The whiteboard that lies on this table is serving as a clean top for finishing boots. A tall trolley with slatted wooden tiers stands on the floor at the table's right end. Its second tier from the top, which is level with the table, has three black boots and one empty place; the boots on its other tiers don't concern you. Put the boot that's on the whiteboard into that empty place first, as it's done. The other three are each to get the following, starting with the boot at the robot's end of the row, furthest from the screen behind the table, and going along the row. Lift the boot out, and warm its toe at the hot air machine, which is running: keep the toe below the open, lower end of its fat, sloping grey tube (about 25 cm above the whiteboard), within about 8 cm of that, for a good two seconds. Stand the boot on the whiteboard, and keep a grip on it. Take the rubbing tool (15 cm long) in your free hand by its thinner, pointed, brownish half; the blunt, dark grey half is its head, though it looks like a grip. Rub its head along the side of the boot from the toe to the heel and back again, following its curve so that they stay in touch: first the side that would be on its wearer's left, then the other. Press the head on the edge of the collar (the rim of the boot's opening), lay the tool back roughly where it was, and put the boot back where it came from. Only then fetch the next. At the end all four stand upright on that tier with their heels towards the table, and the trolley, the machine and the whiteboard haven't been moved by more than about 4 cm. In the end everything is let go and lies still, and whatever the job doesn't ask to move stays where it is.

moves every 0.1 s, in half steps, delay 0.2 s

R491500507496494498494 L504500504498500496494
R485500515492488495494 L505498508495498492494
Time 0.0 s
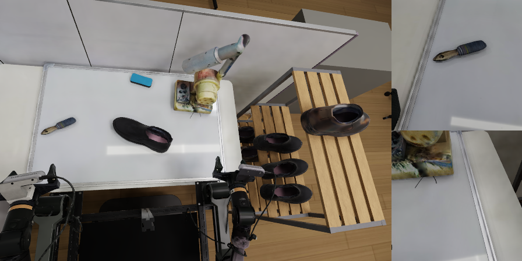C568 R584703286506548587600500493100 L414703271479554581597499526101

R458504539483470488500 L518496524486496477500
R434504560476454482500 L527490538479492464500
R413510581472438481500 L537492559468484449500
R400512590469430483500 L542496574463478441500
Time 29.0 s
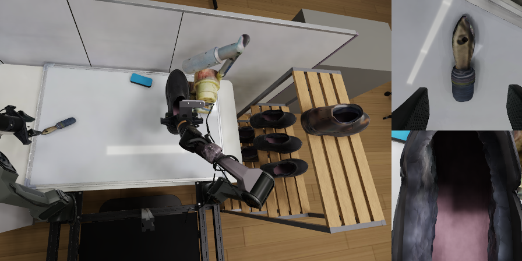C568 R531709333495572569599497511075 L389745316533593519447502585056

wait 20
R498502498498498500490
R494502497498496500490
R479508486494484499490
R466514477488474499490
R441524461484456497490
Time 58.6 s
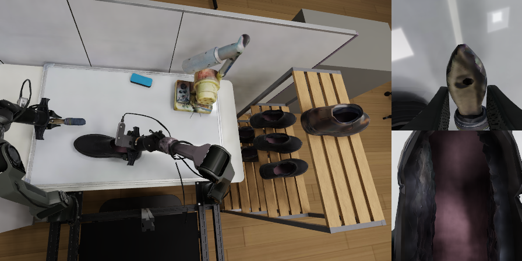C568 R478748302446584506505496600075 L408746327536591519506477597026

R503502510500508502490 L586402508531552531490
R503502510500508502490 L588404502533558533490
R501500512500508502490 L593410498535564533490
R501500512500508502490 L595416494537570533490
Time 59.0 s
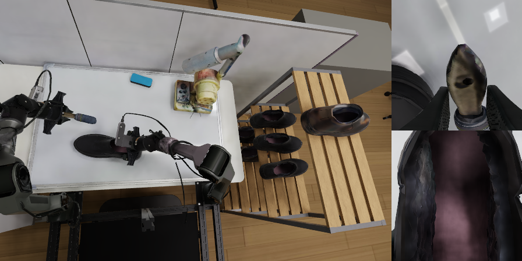C568 R478748302446584506505496600075 L423731329529593524533467588026

R501500512500508502490 L591430490536568529490
R503502510498508502490 L583442489534564527490
R503502510498508502490 L559460493526544518490
R503504510498508500490 L536470499519528512490
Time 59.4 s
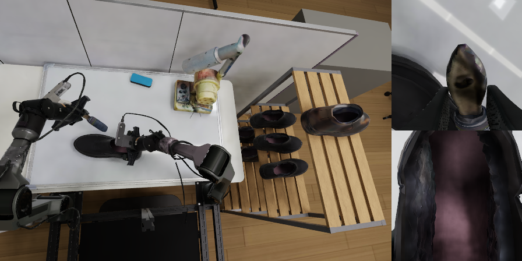C568 R478748302446584506505496600075 L438720327524593528566463565026

R505504510500508500490 L515480507514512505490
R503502510498508502490 L505484510512504503490
R503502510500508502490 L501484514512502501490
R503504510500508500490 L499484514510500499490
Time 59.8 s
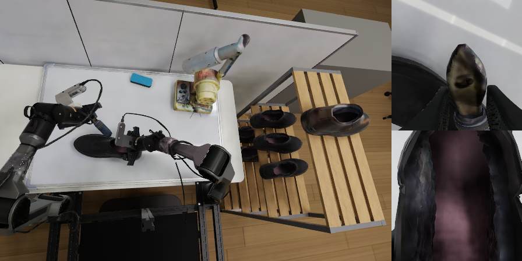C568 R478748302446584506505496600075 L446717325522593530582466546026

R503504510500508500490 L499484514510498499490
R503502510498508502490 L499484514510498499490
R503502510498508502490 L499486514508498499490
R503504510498508502490 L499490510506498499490
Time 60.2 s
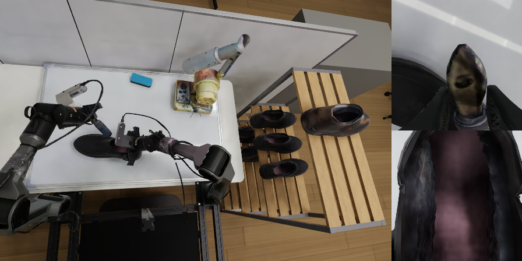C568 R478748301446584506505496600075 L446716325522593531583466545026

R503504510500506502490 L499494506
R505504510500506500490 L500496504
R505504510500508500490
R503502510498508502490
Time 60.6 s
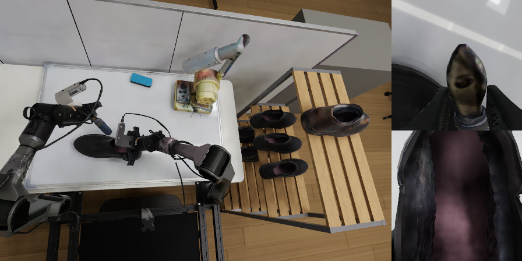C568 R478748301446584506505496600075 L446715326522592534582464544026

R503502510498508502490
R503504510500508502490 L500502498
R503504510500506500490 L502504496
R503502510500506500490 L505508488
R503502510498508502490 L510514481500496500490
R503504510498508502490 L516522473
R503504510498508502490 L519526470500496502490
R505504510500506500490 L520526474
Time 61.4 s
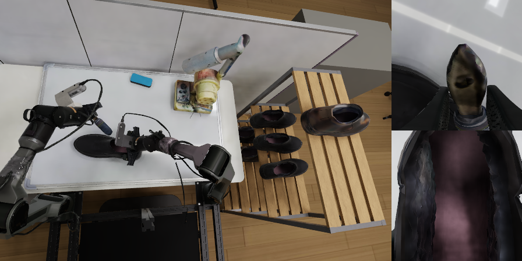C568 R478748301446584506505496600075 L447715325522591535582463544026

R505504510500506500490 L520524476
R503504510498508502490 L518522479
R503504510498508502490 L516522479
R503502510500508500490 L514522477494502501490
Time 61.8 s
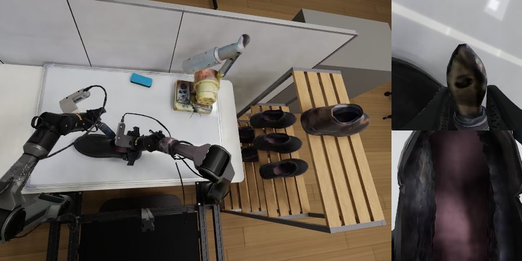C568 R478748301446584506505496600075 L450717323521590537581463545026

R503504510500506500490 L512522477492502501490
R503504510498508502490 L508522477490502501490
R503504510498508502490 L506522476490502501490
R503502510498508500490 L506522476490502501490
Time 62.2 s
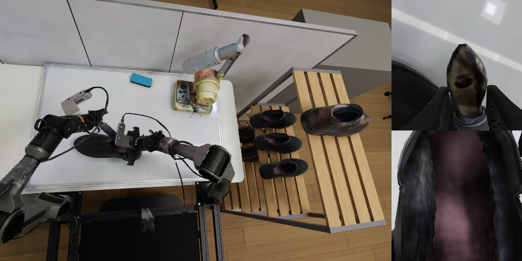C568 R478748301446584506505496600075 L451717323521589540581461544026

R503504510500506500490 L506522476490502501490
R503504510498508502490 L506522478490502501490
R503502510498508502490 L506522478490504501490
R503504510498508500490 L504518480490504503490
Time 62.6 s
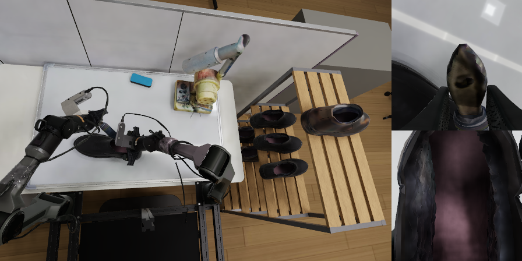C568 R478748301446584506505496600075 L451717323521589540580461545026

R503504510500506500490 L504518480490504503490
R503502510498508502490 L504518480490504501490
R503502510498508502490 L499514486492504501490
R503504510498508500490 L495510488492504503490
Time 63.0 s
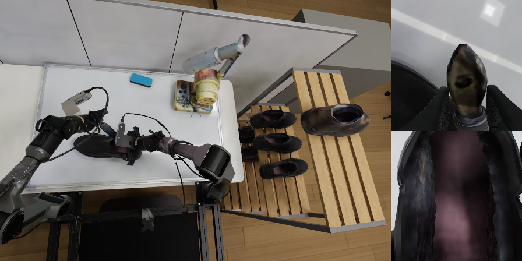C568 R478748301446584506505496600075 L452718323521589541580461545026

R505504510500506500490 L482500498492502503490
R503502510498508502490 L467490509492502501490
R503504510498508502490 L444488521488492499490
R503504510498508500490 L425486532488480497490
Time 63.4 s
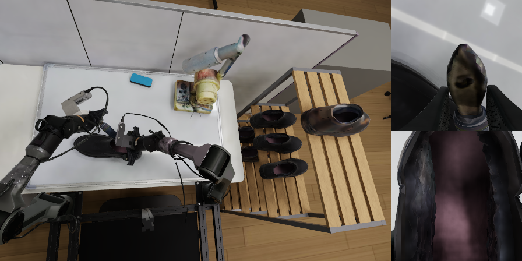C568 R478748301446584506505496600075 L451718323521589539580461546026

R505504510500506500490 L404504540485456489490
R503504510498508502490 L387518548484434480490
R503502510498508502490 L378542541478418474490
R503502510498508502490 L375560533472408471490
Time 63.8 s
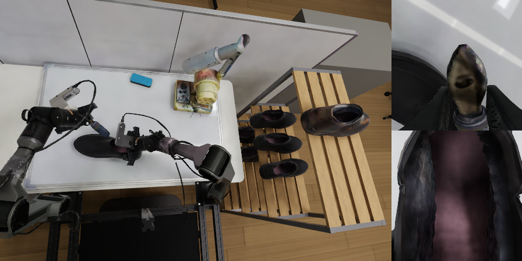C568 R478748301446584506505496600075 L440720324520594529572466560026

R505504510500506500490 L376572521469406469490
R505504510500506500490 L374580513469404469490
R503504510498508502490 L375586503469406467490
R503502510498508502490 L374588497469406467490
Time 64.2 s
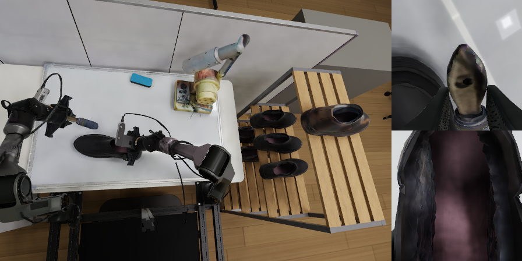C568 R478748301446584506505496600075 L422733325522595520530474592025

R503504510498508500490 L382588496472412471490
R505504510500508500490 L390584496476418474490
R503502510498508502490 L413576502487438483490
R503502510498508502490 L431570508495454492490
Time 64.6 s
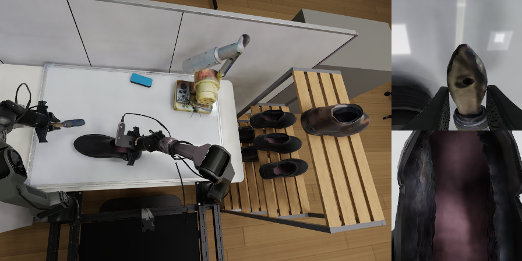C568 R478748301446584506505496600075 L405749321533594511480495598025

R503504510500508500490 L451554514502472500490
R503504510500506500490 L463544515504484504490
R503502510498508502490 L471528511504490504490
R503504510498508502490 L473518510505492507490
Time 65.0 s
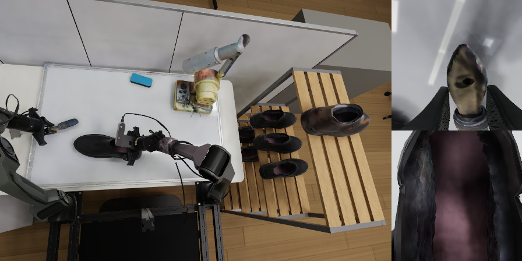C568 R478748301446584506505496600075 L399761320537592512459504591025

R503504510498508500490 L473508508505494507490
R505504510500506500490 L473504508505494507490
R503502510498508502490 L473502510503494506490
R503502510498508502490 L473500510503494506490
